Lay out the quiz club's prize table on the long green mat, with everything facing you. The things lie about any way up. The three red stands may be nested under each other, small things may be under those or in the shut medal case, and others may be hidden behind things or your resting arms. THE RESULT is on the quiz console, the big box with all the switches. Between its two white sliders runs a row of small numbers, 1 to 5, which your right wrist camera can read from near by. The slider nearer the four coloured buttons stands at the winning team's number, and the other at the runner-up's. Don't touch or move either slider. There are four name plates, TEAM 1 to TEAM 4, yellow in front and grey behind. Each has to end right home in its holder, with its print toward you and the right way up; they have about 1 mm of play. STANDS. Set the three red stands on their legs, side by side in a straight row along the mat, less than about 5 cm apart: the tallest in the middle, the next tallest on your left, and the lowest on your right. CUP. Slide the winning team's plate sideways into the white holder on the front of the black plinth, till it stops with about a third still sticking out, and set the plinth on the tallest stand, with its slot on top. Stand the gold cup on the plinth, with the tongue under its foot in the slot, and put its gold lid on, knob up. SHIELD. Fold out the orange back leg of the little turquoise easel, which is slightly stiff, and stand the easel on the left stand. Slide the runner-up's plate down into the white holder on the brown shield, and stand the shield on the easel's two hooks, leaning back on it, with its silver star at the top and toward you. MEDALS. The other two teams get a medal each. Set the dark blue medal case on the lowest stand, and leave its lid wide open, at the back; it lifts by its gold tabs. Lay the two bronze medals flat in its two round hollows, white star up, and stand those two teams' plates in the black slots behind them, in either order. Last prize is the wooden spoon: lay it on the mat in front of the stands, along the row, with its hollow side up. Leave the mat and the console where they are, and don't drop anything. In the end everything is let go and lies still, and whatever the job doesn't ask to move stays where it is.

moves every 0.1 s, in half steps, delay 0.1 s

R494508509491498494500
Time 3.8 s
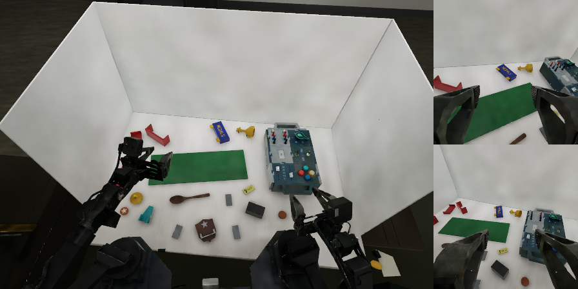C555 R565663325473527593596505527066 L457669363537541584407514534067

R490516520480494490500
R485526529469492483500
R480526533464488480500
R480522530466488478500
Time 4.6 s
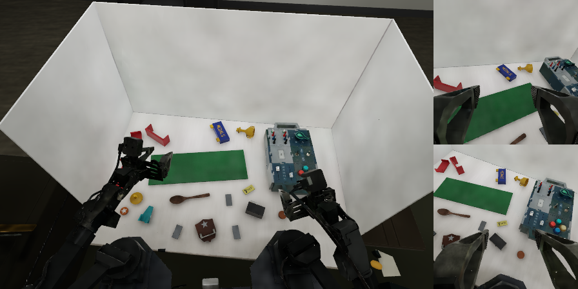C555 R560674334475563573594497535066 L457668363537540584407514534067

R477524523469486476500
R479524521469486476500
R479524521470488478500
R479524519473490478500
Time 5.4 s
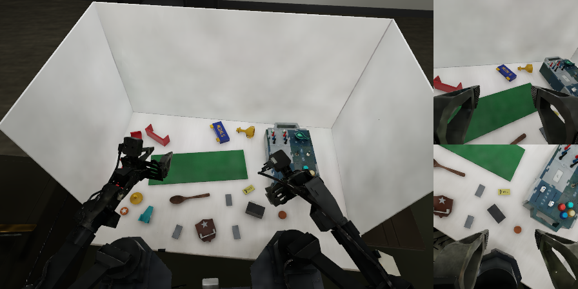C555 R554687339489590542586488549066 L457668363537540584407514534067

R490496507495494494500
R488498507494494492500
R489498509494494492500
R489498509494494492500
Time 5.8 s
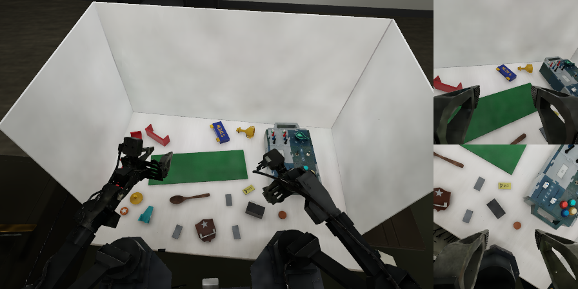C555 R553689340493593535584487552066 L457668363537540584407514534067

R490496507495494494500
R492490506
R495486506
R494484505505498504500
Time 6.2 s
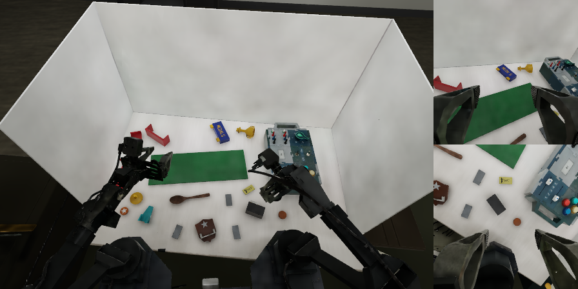C555 R552691340496595531583486554066 L457668363537540584407514534067

R496482505507498502500
R495480506507498502500
R494482505505498504500
R497488502
R498492501
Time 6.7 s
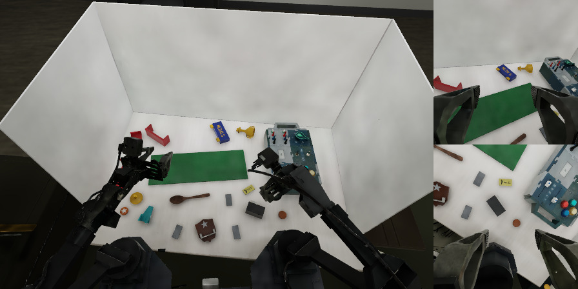C555 R552690341496595532583485555066 L457668363537540584407514534067

R498496501
hold
hold
hold
R476502498494490502500 L496508511499502511466
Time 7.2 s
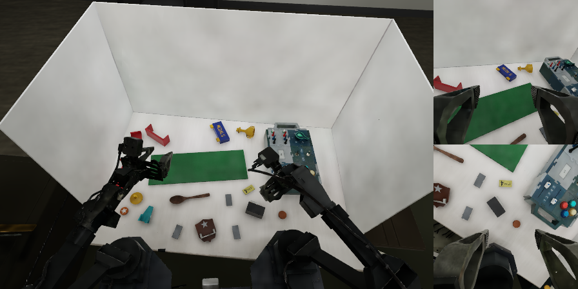C555 R551689341495594533583486554066 L457668363537540584407514534067

R456506498486480505500 L491514524498504524466
R433510498480470510500 L485520537495506536479
R423514498477468513500 L478520544494508542500
R418512498477468515500 L474522548493510543500
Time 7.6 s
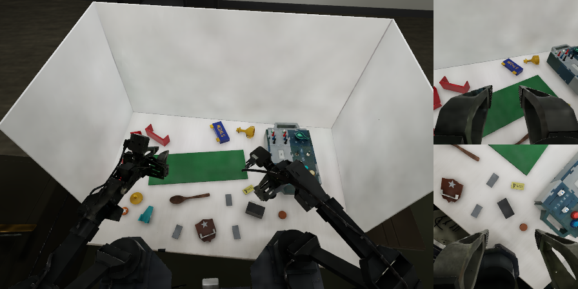C555 R543690340487596524575493566066 L456672367533548581407501537034

R413510499476468518500 L472522549493510540500
R443506498484480512500 L480510533497504525500
R443506498485480514500 L480510530497506525500
R430506498485476517500 L477514535494510532500
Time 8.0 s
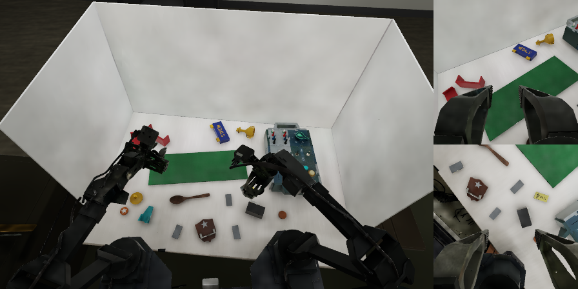C555 R531692340477597509562508578066 L453678374526558577411482543034

R444504500488482514500 L479508529495506524500
R442502499487480515500 L475512529494506525500
R429502499485476519500 L473514533493510530500
R443502498488482517500 L476510528494508522500
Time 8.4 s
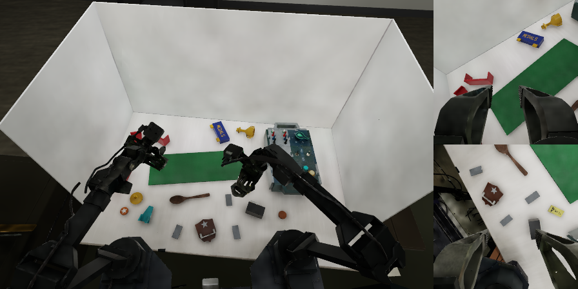C555 R520693341468595497550520584066 L450682379519565573419469549034

R437502500487482520500 L473512528493508523500
R426500502485478524500 L469514532493510528500
R438500502489484521500 L472510526494508522500
R437500503490486523500 L471512528493508523500
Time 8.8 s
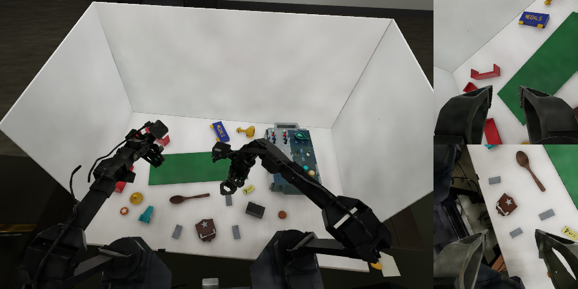C555 R509694342458590485537531587066 L446687384513572568428459557034

R426500506488482527500 L466516531489510526500
R436500506490486523500 L469514526491510522500
R433500508489488526500 L467512526491510522500
R425500510490486530500 L463516528491512524500
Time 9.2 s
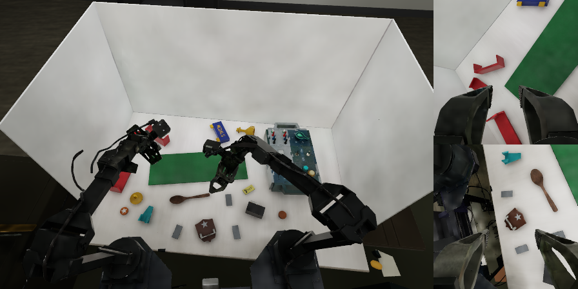C555 R498695344449582476524541588066 L441692388506578562439454565034

R432498510491488527500 L467514523491510522500
R431500512491490527500 L464514522490510520500
R428502518493492530500 L461518525489512521500
R431502518495492529500 L463516524490510520500
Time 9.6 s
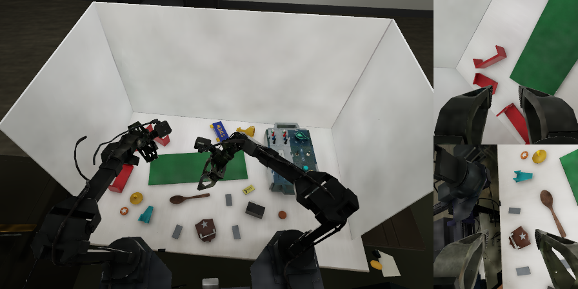C555 R487697347439572467511548587066 L436698392499583555452451573034

R432502520493494530500 L461516522489510519500
R428504525494496532500 L461516522487512520500
R429504526496498531500 L460514520489510519500
R432506530496500531500 L459514519489510519500
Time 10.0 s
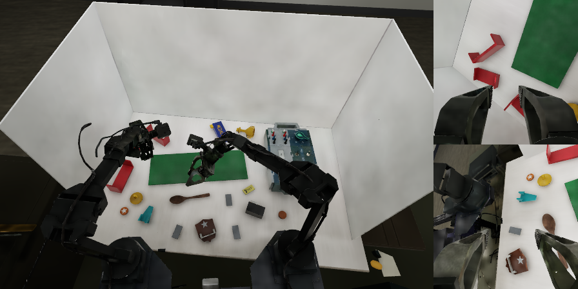C555 R475700352429560463499552585066 L430704395493588548465453581034

R433510534497502532500 L458516517487512520500
R434512536497504532500 L456518518486514518500
R436518541499508531500 L455520517486514518500
R440520541500510530500 L452518517488512517500
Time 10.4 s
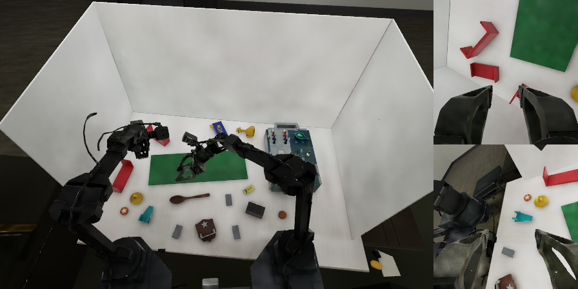C555 R463705359419546463492552585066 L424711398486591539479458589034

R441520545500510530500 L454518515487512515500
R461506528501506522500 L467504513493506510500
R466508528502508519500 L465506510490508510500
R462514536504512522500 L463510511489512511500
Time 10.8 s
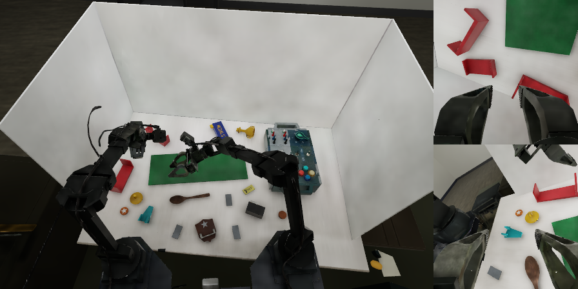C555 R455712367412535468489551585066 L418717400481593532490466593034

R457526543505514524500 L453518511485512514500
R471510528503510518500 L463506508493506510500
R473512528504512515500 L465508507492508509500
R471520535505514516500 L460512508489512511500
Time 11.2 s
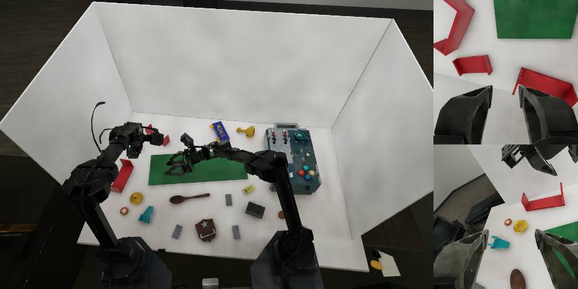C555 R450719374407527476491549587066 L413723401477594525499474597034

R469532542506516518500 L452520507484512512500
R479514529505510514500 L464506505490506510500
R482514529506512511500 L462508506489506509500
R481524535507514512500 L458516507487512510500
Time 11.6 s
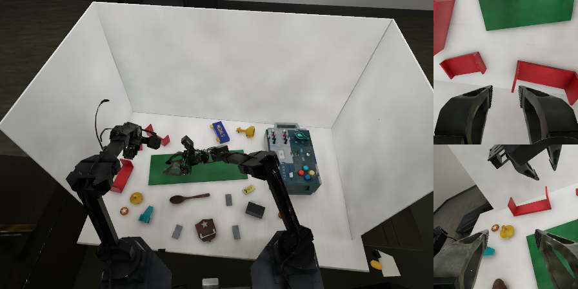C555 R446728380404521484496546589066 L407729401473595518508484598034

R481534537507516512500 L452524504484512509500
R485516527506512511500 L460510503490506507500
R487506523506512508500 L468510504496504505500
R488502517506510508500 L474510505498504504500
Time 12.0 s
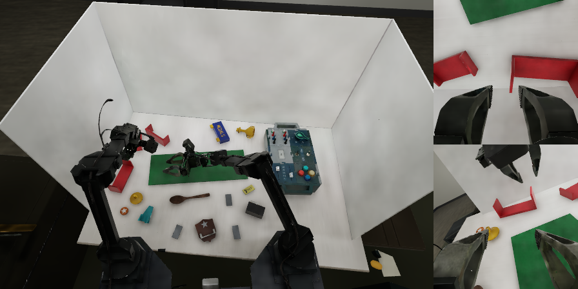C555 R444737386402518494502544590066 L402736401469595510516494599034

R492504516506508508500 L474512505
R493498513506506508500 L476508505500500503500
R493494513505506506500 L478498507502500503500
R494488512505506506500 L482494506502502503500
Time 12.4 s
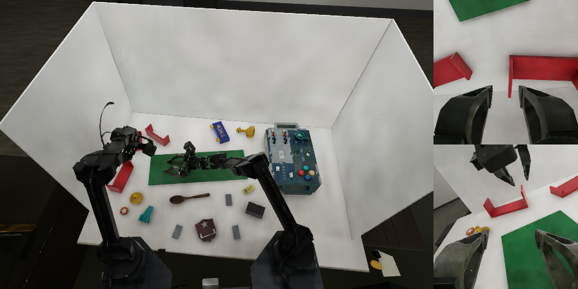C555 R443743389401517500507542590066 L399742401468594508518497598034

R493486508505504506500 L482492506
R492484506505502506500 L482492506501500502500
R490484507505502506500 L482492503
R492484506505502506500 L481492505
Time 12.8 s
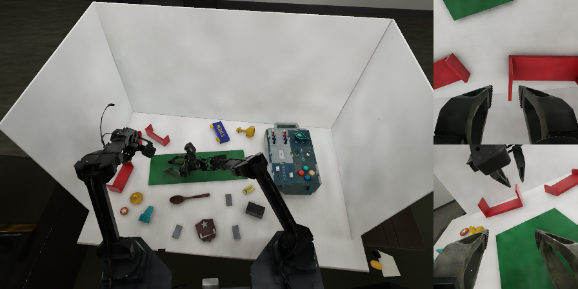C555 R443746391401516503509542590066 L397745401468594508519499598034

R492478503504502505500 L486486505
R494472502504500505500 L488482507
R493472498504500505500 L490478507
R493468500504498505500 L492474509
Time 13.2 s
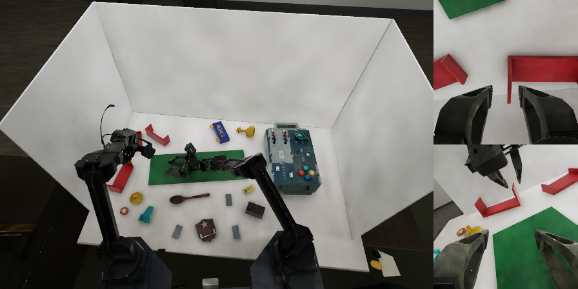C555 R443747392401516504511542590066 L396746401468594507519499598034

R494470499504498505500 L489474509
R494470499504498505500 L490474507
R496474498 L492478506
R494474499 L495478506
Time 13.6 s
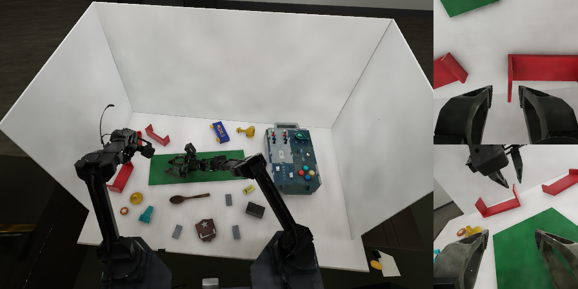C555 R443747392401516504510541590066 L396746402467594507519499598034

R496476501 L498484504
R498482504 L500490503
R500490500
hold
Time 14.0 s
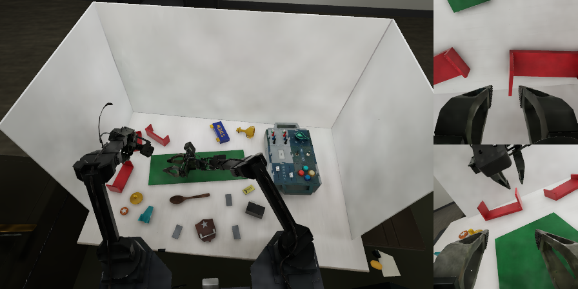C555 R442744392401514504509540591066 L395744402467594508519498598034

hold
hold
hold
R502506499
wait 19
L491514492497500502500
L483526485494498502500
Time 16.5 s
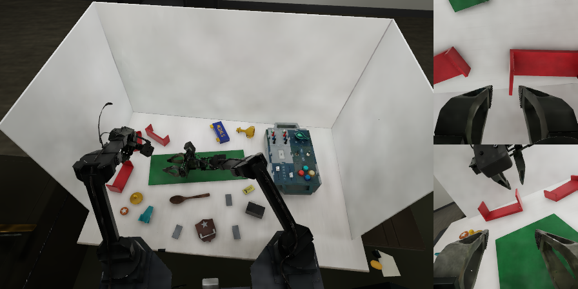C555 R442743392401514504509540591066 L395743402467594509519498598034

L482536486
L484544489
L490538493
L494534495
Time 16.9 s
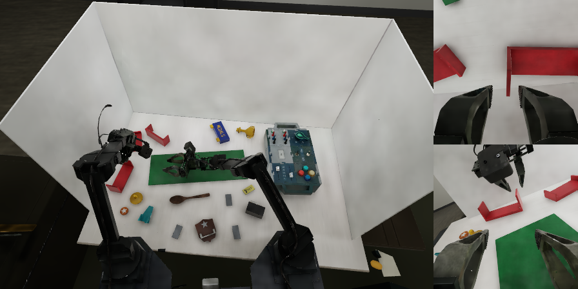C555 R442743392401514504509540591066 L392746402466594508519499598034

L494532495
L492532496
L494530495
L493528498
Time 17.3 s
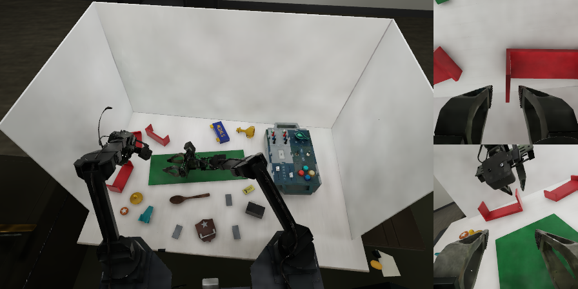C555 R442743392401514504509540591066 L392750402466594507519499598034

L493528498
L495526496
L496520498
L498516497
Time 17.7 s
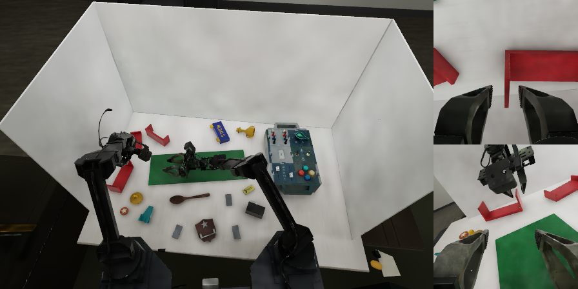C555 R442743392401514504509540591066 L391752401466594507519499598034

L499514498
L499512498
L499512498
L498512497
L500508500
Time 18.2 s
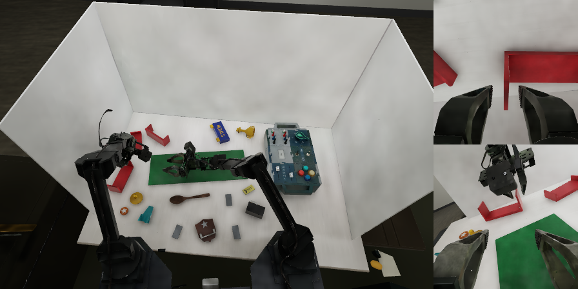C555 R442743392401514504509540591066 L391753401466594507519500598034

hold
hold
hold
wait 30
L500502500500502500467
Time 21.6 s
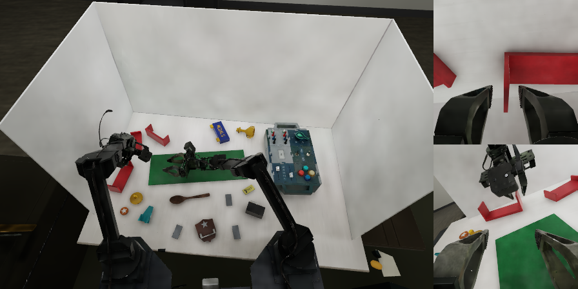C555 R442743392401514504509540591066 L390754401466594506518500598034

L498500501500502500467
L499502498500500500482
hold
L500500500500500500496
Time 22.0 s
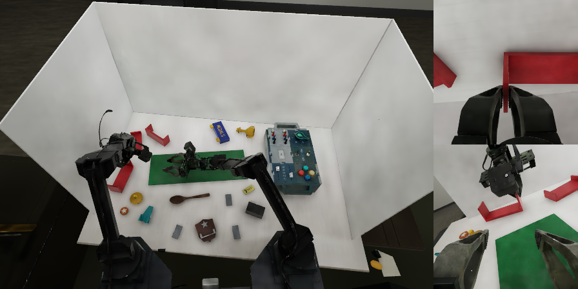C555 R442743392401514504509540591066 L390754401466594506518500598006

L500502500500500500495
L500490497
L500478500
L499460498
L500444503
L498428507
L499422508
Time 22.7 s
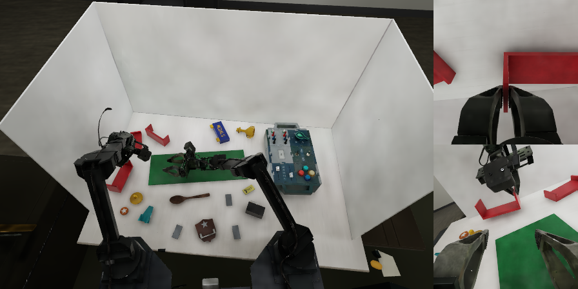C555 R442743392401514504509540591066 L391750400466594505518502598006

L497440510
L498462507
L499476508
L498478507
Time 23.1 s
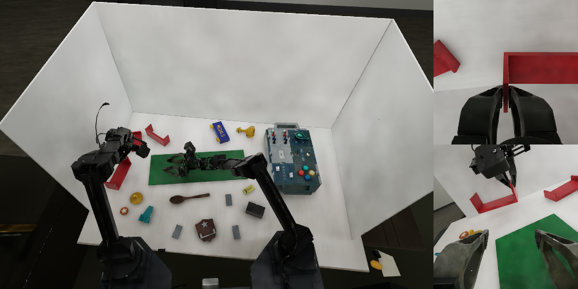C555 R442743392401514504509540591066 L391744400466594504518502598006

L498478507
L499480508
L498486507
L498490504
